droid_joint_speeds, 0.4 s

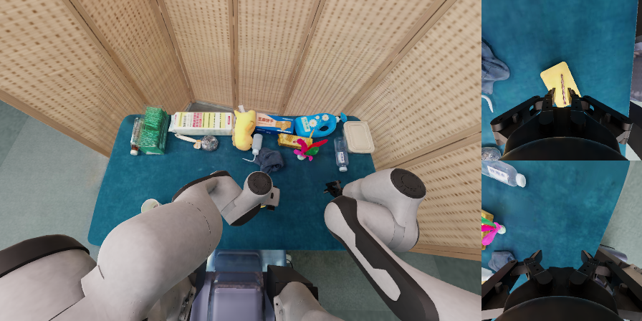R joints 4 -18 -18 -156 -9 139 18, 376 -342 171, 0 0 -100, -94 -34 0, 85. L joints -20 14 -16 -142 9 155 6, 377 -41 59, 0 0 -100, -100 9 0, 27. Camera 253 2 853, 37 3 -93, 9 -100 0

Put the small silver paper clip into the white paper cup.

[0.00, 0.00, 0.00, 0.00, 0.00, 0.00, 0.00, 0.00, 0.12, -0.26, -0.08, -0.26, -0.17, 0.02, 0.94, 0.68]
